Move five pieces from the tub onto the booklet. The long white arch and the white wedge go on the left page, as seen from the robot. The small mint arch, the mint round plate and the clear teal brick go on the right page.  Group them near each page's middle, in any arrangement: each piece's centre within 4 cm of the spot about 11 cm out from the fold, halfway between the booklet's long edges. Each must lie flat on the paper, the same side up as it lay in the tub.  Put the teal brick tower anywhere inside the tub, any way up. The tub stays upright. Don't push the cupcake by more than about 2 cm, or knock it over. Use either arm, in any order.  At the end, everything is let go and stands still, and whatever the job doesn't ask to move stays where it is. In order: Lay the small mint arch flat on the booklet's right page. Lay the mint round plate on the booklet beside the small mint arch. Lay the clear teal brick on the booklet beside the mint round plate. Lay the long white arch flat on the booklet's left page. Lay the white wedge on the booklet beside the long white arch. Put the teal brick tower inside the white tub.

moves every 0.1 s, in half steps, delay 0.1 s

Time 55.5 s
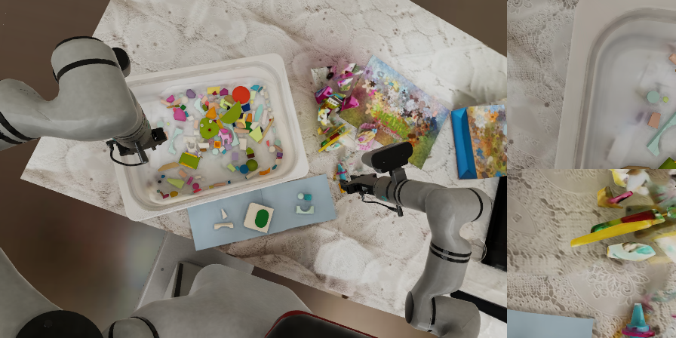C578 R601679249495599513594500533030e604612188 L475655267500600492593502536020e426580255

R497512503e507498497
R496512502e507498497
R501510502
R503512501
R500514500
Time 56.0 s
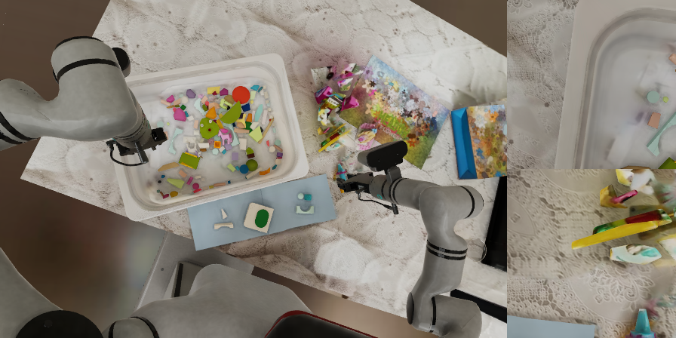C578 R600681250495599513594500533030e605611188 L475655267500600492593502536020e426580255

R497514499
R497512499
R499508498
R499504498
hold
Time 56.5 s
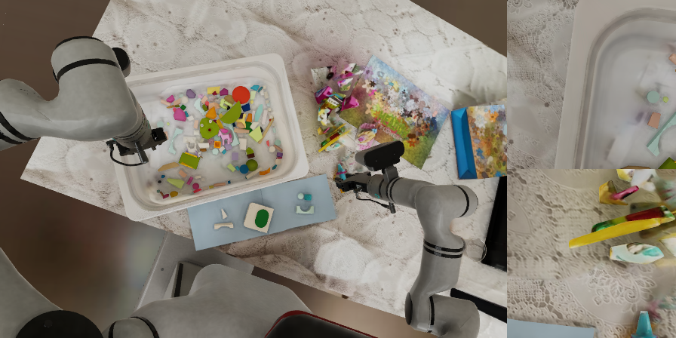C578 R600684250495599513594500533030e604612188 L475655267500600492593502536020e426580255

hold
R500504500500498500494
R500504500500498500494
R499502498500500500488
R499500498500500500488
R500500500500500500488
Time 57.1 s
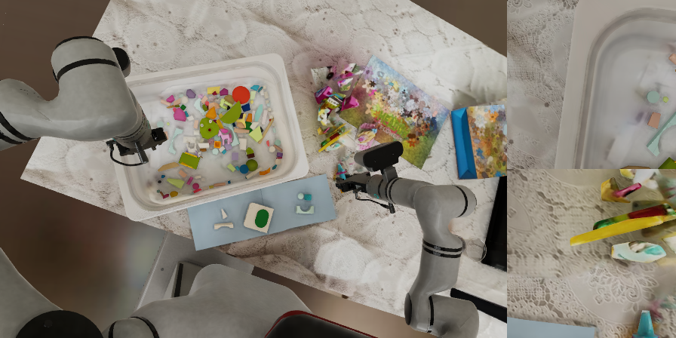C578 R600684250495599513594500534019e604612188 L475655267500600492593502536020e426580255

R500500500500500500491
R500500500500500500492
R500500500500500500495
R500500500500500500495
R500500500500500500504
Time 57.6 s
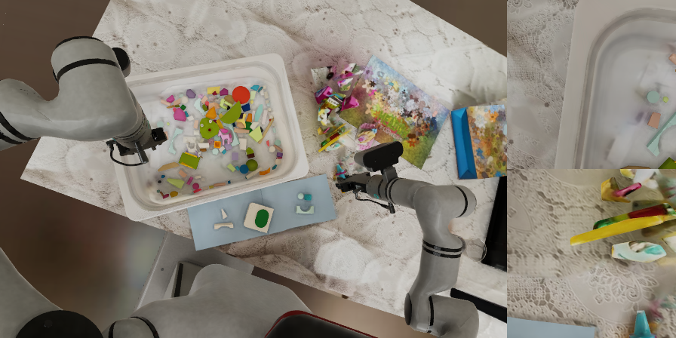C578 R600684250495599513594500534015e604612188 L475655267500600492593502536020e426580255

R490478502500498500500
R481456502500496500500
R468424507502490499500
R462404508502488499500
R438398514502486499500
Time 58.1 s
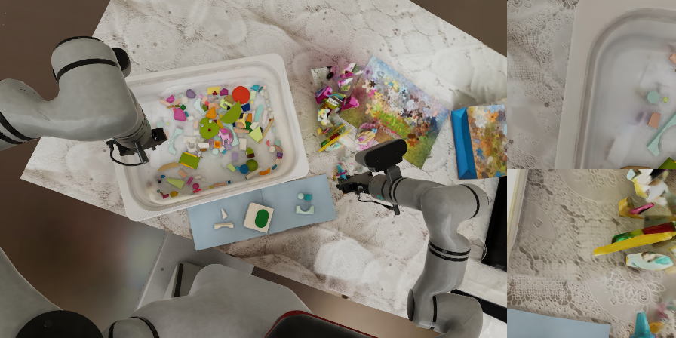C578 R595674250495599513593500538015e604610191 L475655267500600492593502536020e426580255

R422402512502484499500
R395426515503480501500
R383450516500482500500e470466561
R370474517500482500500e462466558
R372486521502480499500
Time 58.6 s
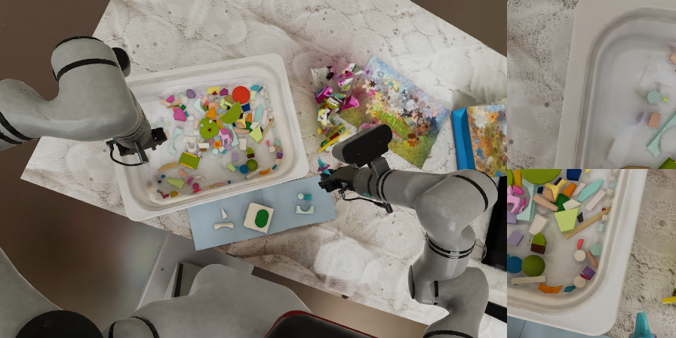C578 R572655253493599512587500549015e598603205 L475655267500600492593502536020e426580255

R368494518501482502500
R366496517501482502500
R366498517500484500500e431462547
R366498517502484499500e430450545
R370506517503482501500
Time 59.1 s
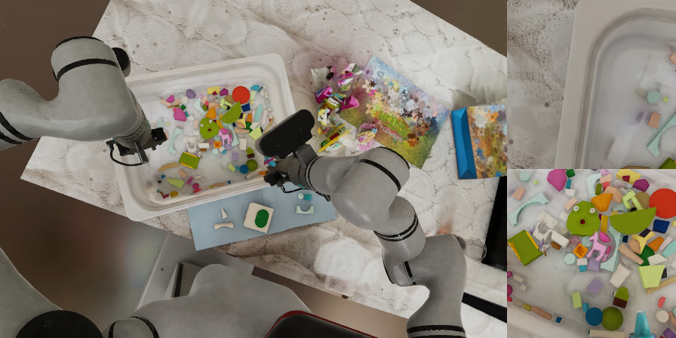C578 R539655258492599511580500560015e581596217 L475655267500600492593502536020e426580255

R370518513500482500500
R393556505500482500500
R416588502502484499500e450478506
R456596495500490500500
R480580498501494502500
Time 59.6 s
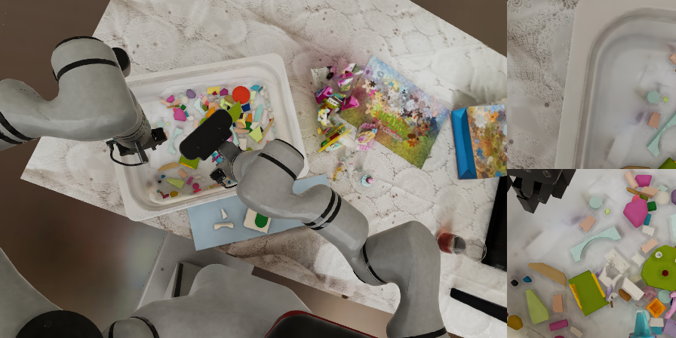C578 R514669260490599510570499571015e564589221 L475655267500600492593502536020e426580255

R494562496
R494544496
R496526500
R497516499500498500500
R497506499
